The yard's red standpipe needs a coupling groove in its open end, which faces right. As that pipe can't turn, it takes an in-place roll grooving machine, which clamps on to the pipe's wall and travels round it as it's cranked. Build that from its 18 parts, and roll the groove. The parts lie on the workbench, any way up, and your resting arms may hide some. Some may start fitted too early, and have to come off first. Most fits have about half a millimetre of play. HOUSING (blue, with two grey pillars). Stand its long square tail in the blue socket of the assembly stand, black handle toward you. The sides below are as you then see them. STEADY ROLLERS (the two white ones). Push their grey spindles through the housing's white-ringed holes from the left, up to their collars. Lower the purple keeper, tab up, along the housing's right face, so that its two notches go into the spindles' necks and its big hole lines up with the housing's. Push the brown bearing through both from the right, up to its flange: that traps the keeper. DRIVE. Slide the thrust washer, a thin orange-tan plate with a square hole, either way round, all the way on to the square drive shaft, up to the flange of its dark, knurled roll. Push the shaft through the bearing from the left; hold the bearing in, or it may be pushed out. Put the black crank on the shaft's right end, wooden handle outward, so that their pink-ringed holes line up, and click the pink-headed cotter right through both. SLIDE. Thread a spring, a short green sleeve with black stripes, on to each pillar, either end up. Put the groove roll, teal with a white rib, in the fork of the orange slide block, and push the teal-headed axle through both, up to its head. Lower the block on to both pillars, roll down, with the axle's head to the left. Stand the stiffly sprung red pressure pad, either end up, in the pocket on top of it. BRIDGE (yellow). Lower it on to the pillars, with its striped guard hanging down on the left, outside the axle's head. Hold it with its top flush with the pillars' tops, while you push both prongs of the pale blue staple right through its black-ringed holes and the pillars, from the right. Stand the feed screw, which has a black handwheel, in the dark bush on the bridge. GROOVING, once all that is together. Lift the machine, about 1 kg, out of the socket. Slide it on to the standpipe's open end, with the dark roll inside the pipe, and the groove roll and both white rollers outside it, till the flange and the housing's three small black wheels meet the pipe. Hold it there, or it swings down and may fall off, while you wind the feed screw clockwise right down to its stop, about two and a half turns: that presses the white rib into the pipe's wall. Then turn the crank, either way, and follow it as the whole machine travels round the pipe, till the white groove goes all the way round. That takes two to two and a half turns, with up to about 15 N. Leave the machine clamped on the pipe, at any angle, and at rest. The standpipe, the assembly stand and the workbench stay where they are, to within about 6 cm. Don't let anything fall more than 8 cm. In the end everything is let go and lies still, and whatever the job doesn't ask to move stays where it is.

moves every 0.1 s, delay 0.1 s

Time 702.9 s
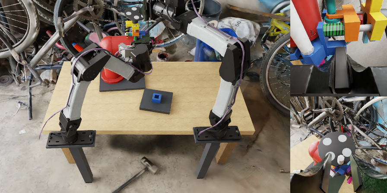C548 R498635500434507575575494566038 L503672501482489598507401490018

R494521509499500498500 L487505503498494500490
R496517507 L487505503498494500490
R497513505 L487505503498494500490
R498511504 L487505503498494500490
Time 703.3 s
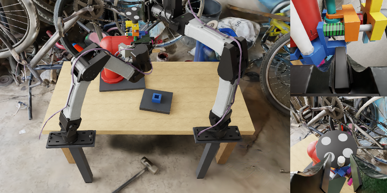C548 R497637501434508575575494566038 L503672501482489598507401490018

R499511504 L487505503498494500490
R499511504 L487505503498494500490
R499511504 L487505503498494500490
R499511504 L487505503498494500490
